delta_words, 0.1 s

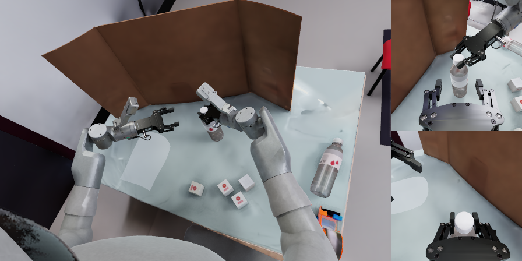R -184 701 471, -67 45 59, 67 1 74, 31. L -293 652 433, 87 34 35, 36 2 -93, 60. Camera 919, -26 84 47, 95 30 0

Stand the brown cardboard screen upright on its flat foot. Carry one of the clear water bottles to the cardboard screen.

R left 2 down 4 away 3 tipaway 1 close 6 L right 1 down 5 near 4 tipnear 1 close 1
